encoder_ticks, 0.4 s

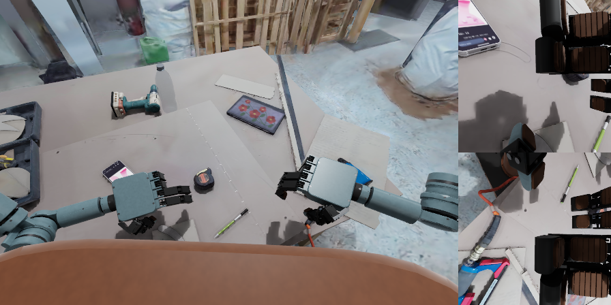R joints 151 -34 -5 103 -144 -21 17, 325 -198 143, 2 -2 -100, -77 -64 0, 58, tips -74 -68 112, -85 -135 118, -63 -150 116, -14 -81 61, 5 -92 52. L joints -141 -51 -128 -94 -70 -67 48, 323 179 69, 24 3 -97, 66 -74 15, 101, tips -76 61 116, -98 174 111, -74 186 108, -12 82 61, 8 92 53. Torso joints 229. Base. Camera 60 -2 687, 61 0 -79, 3 -100 3
3762,1656,1988,3216,409,1809,2238,58,-74,-68,112,-85,-135,118,-63,-150,116,-14,-81,61,5,-92,52,443,1462,596,974,1250,1287,2595,101,-76,61,116,-98,174,111,-74,186,108,-12,82,61,8,92,53,229,0,0,2048

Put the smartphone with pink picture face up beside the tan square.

3762,1656,1988,3216,409,1809,2238,60,-74,-68,112,-85,-135,118,-63,-150,116,-14,-82,62,5,-92,53,466,1562,480,1133,1345,1292,2358,104,-76,61,116,-98,173,111,-74,186,108,-12,82,61,8,91,53,229,0,0,2048
